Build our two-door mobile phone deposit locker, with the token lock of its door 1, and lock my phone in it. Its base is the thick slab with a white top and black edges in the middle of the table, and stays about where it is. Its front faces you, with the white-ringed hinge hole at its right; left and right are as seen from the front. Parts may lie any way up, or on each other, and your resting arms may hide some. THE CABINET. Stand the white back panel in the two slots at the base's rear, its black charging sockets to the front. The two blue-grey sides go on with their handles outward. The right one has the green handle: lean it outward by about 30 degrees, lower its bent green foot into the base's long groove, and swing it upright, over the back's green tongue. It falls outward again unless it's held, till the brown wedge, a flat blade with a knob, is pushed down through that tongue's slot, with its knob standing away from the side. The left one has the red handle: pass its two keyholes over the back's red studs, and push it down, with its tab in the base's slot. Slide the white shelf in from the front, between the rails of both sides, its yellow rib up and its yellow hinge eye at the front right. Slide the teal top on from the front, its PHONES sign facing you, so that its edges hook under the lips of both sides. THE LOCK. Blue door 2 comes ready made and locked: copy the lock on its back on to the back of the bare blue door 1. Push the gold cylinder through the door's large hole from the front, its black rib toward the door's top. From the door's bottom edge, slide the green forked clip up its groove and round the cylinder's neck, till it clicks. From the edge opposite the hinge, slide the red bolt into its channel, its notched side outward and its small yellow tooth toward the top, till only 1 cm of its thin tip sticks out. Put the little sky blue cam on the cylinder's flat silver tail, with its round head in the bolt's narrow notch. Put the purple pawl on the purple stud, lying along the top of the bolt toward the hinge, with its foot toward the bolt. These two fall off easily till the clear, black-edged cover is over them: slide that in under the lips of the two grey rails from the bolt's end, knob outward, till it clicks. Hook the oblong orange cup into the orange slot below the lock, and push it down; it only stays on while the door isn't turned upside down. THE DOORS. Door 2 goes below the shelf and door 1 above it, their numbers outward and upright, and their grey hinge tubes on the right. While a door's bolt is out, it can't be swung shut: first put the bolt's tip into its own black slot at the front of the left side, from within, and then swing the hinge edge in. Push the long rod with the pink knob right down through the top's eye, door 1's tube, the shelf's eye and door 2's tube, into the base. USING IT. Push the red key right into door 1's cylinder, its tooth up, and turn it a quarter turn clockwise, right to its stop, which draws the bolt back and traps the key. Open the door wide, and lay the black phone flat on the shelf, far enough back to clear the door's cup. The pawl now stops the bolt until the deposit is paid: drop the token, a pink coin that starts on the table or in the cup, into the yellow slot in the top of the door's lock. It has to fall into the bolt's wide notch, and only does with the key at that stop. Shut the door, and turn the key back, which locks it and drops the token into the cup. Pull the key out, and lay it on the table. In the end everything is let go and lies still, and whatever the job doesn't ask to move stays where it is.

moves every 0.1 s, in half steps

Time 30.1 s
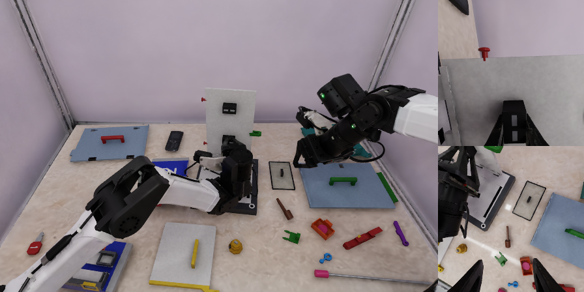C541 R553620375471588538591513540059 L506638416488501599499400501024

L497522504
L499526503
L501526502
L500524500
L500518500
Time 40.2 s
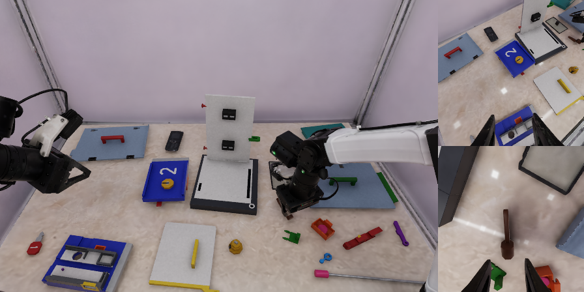C541 R548657366496599512591498541039 L427603353538570560584501447044

L504488500505502496500
L503490501
L502496504
L500498504
L500498504
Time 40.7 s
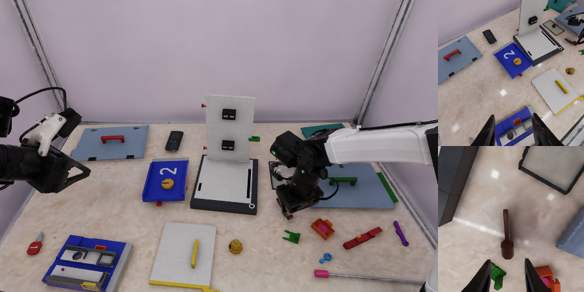C541 R548657366496599512591498541039 L428602353539569561584500446044

L500498504
L500498504
L500498504
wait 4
R498512501500496500500
R497522499498494501500
R497524499498494501500
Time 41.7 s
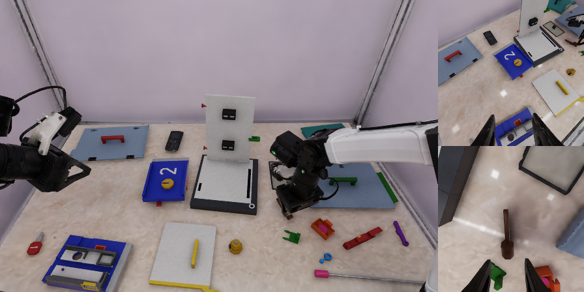C541 R548657366496599512591498541039 L428602353539568561584500446044

R499532498497494499500
R500538500
R501544497
R504550494496498495500
R506554493494498496500
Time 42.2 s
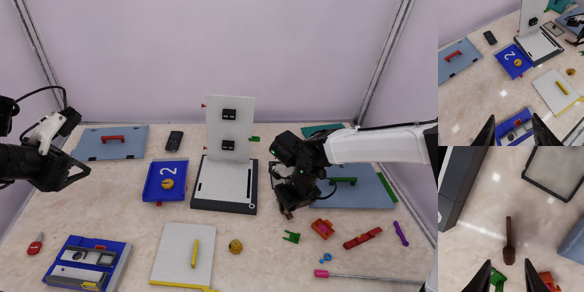C541 R547658368495599515591499542039 L428602353539568561584500446044

R508558489493498494500
R510554489493498494500
R512550488493498494500
R511544486493498494500
R511540486493498494500
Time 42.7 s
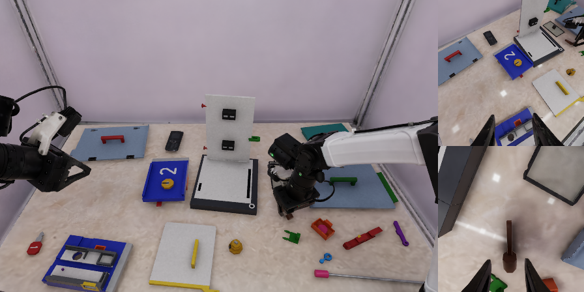C541 R547660368494599515591499542039 L428602353539568561584500446044

R511540486493498494500
R513540485492498493500
R511536486493498494500
R507522492494498496500
R502506499
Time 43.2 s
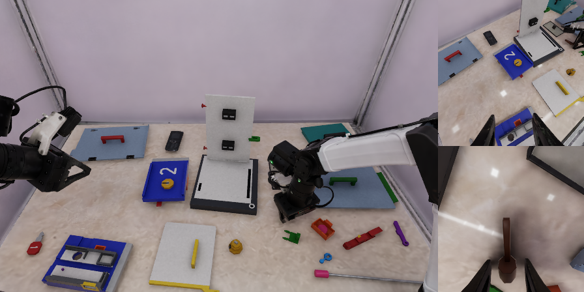C541 R548665366497599512590498543039 L428602353539568561584500446044

hold
hold
R501500502500500500461
R501500502500500500461
R501500502500500500478
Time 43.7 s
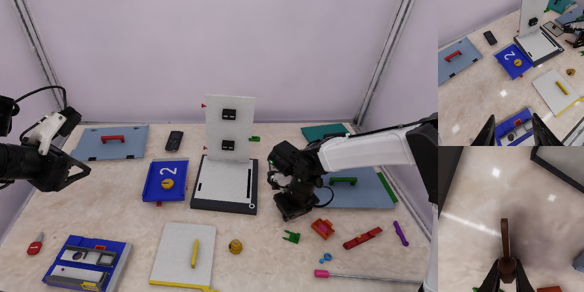C541 R548665366496599511590499544017 L428602353539568561584500446044

R503500501500502500483
R503500501500502500483
R501500502500500500483
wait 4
R500474500
R500448500
R497416499
R492384502
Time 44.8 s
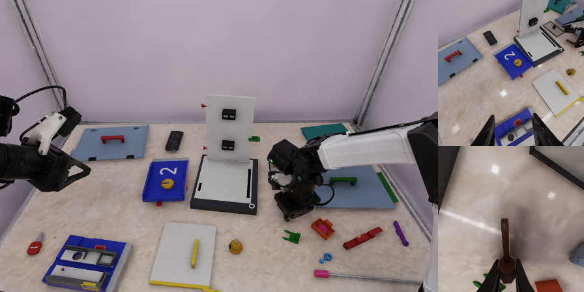C541 R548662365498600509590498544017 L428602353539568561584500446044

R492362506506500504490
R496352502506500504490
R502354495
R506360489
R523374478500490500490
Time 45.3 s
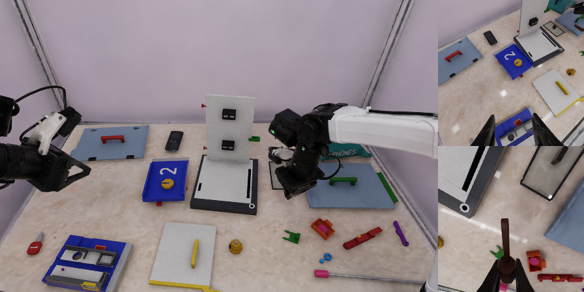C541 R546642368496599511590499544017 L428602353539568561584501446044

R537384470503480501490
R549412459503464501490
R551430458505454502490
R547454465505448502490
R544478462503444501490
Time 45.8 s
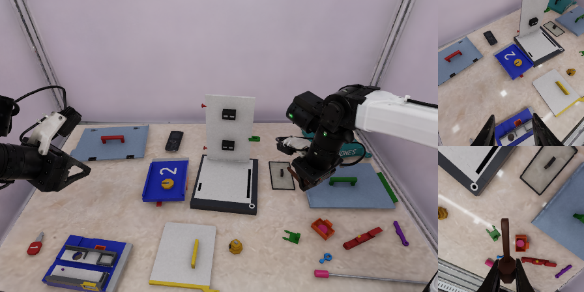C541 R553630363494599512578497562017 L428602353539568561584501446044

R534492464502440499490
R526496470502440499490
R518496478504440500490
R514496482505440502490
R509500487504440503490
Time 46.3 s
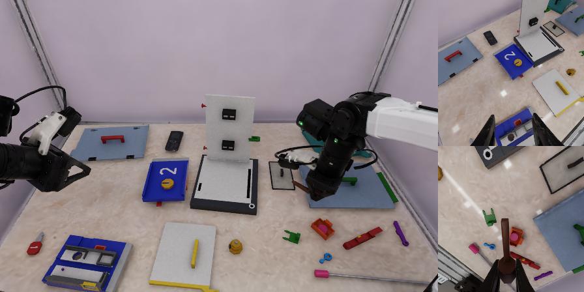C541 R558633359494600507553497585017 L428602353539568561584501446044

R506500493504440505490
R499502498504440505490
R496508500504440505490
R491512504504440505490
R488520508502440504490
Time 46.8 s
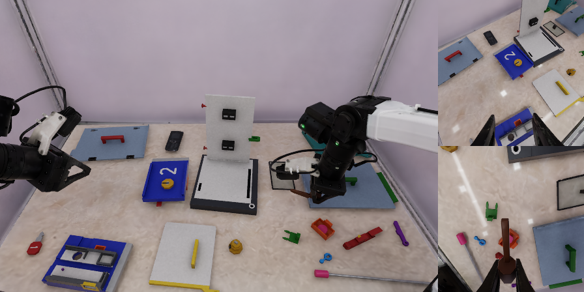C541 R558635359492599506520496598017 L428602353539568561584501446044

R484526512499440503490
R483532515499440503490
R478532519499440503490
R473530523500440504490
R470532530498440505490
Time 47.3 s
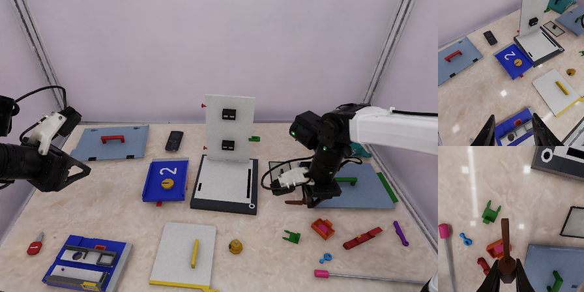C541 R556644361493600500486499599017 L428602353539568561584501446044

R463530535499440507490
R456526543502442510490
R452526543503444512490
R461512534503458512490
R467514524503468512490
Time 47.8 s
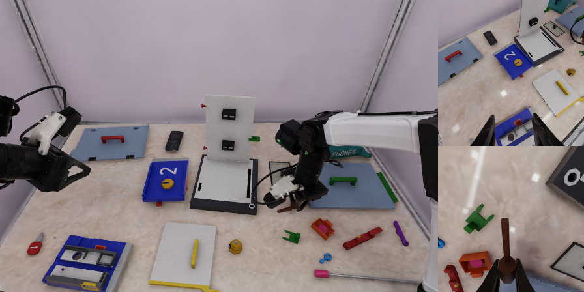C541 R551654367494600495456502590017 L428602353539568561584501446044

R475512518503478512490
R476514516502484510490
R479516512502488508490
R484516508501492506490
R486512504501496506490
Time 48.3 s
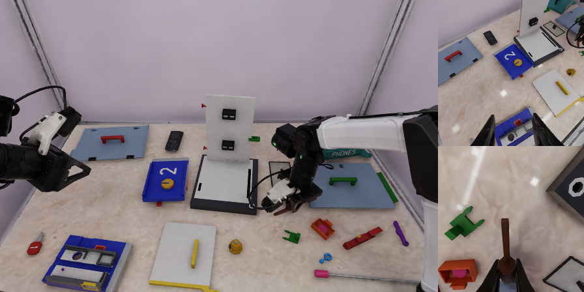C541 R549658369492600495449500586017 L428602353539568561584501446044

R490510502501498506490
R492514497
R497518493
R496520491
R496512491
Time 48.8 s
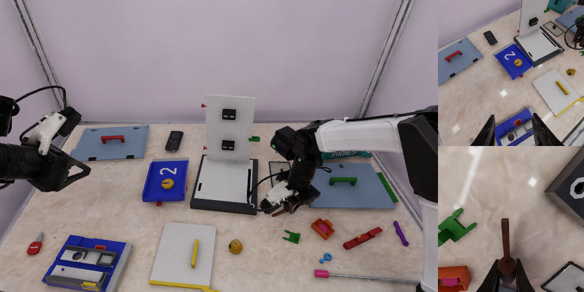C541 R549661370491600497448498585017 L428602353539568561584501446044

R496506491
R496500491
R498500490
R498500490
R499500489495500503490
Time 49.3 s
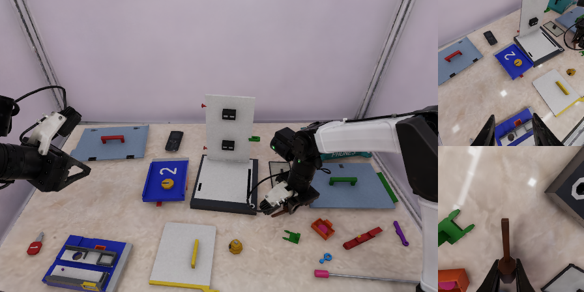C541 R548662370491600497448498585017 L428602353539568561584501446044

R498498490
R498498492
R501498493
R502498495
R505498496
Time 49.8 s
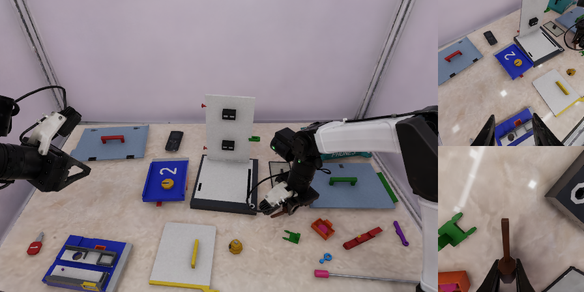C541 R548662369489599495448498585017 L428602353539568561584501446044

R503498496
hold
hold
hold
hold
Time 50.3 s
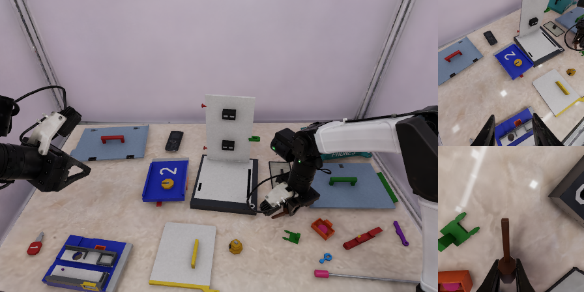C541 R548662369490599494448499585017 L428602353539568561584501446044

hold
R499504503
R499510503
R499514503
R499518503504500498490
R498524505
R497524508
R498518510
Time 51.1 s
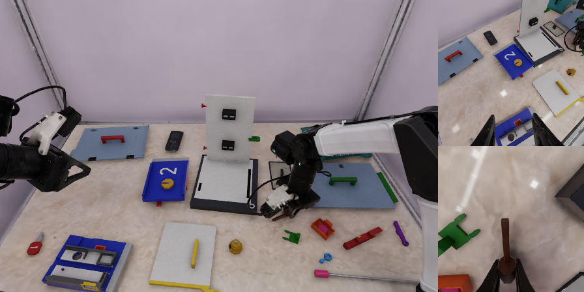C541 R549663368490599494448500585017 L428602353539568561584501446044

R498514510
R497510508
R499510507
R499510507
R501508506
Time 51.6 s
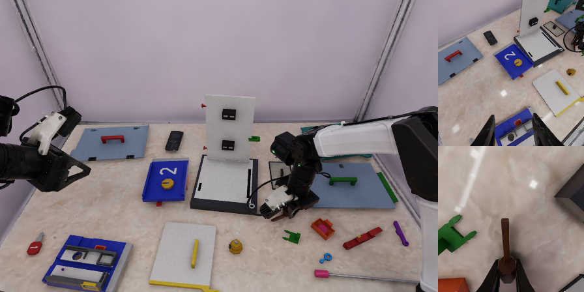C541 R548664369490599495448499585017 L428602353539568561584501446044

R500506504
R500502504
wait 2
R501502502502502499514
R499500503502502499512
R499500503502500499511
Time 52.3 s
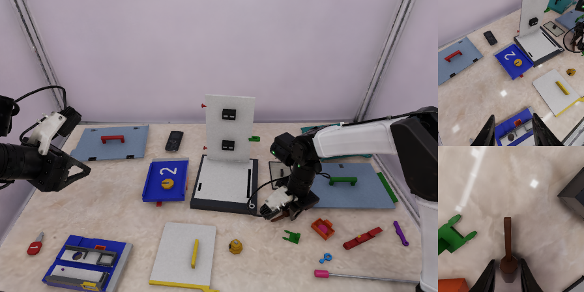C541 R549665369490599495448500585028 L428602353539568561584501446044

hold
hold
R500502504
R499502503
R500502504
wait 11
R501480506
R503458512
R510436517506504499500
R515414526510506498500
R528406527520512491500
R543402526528520485500
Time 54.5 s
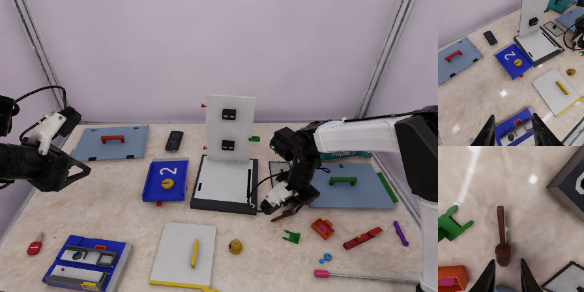C541 R550660371494600500449497586028 L428602353539568561584501446044

R557406526535530481500
R564416523538534478500
R570434518537538476500
R572448517539540475500
R568454523543540478506
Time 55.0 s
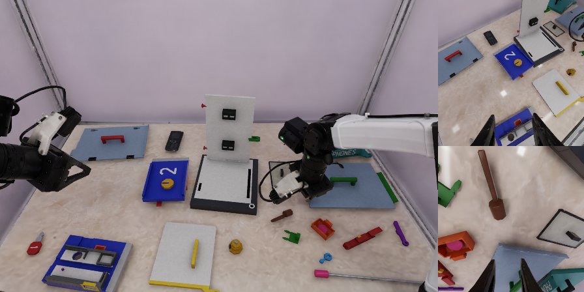C541 R560651375509598520463485592029 L428602353539568561584501446044

R566454527548540480506
R561454531550540483500
R558456535552540484500
R555460538556540487500
R555464538556538487500
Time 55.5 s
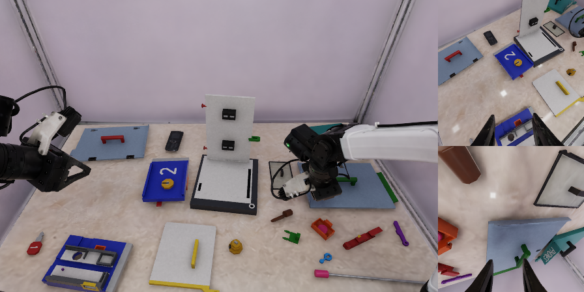C541 R570650378527588539478467592033 L428602353539568561584501446044

R554466539558538488500
R553466543559540490500
R552468544563540493500
R552470544564540494500
R549476543557534495500
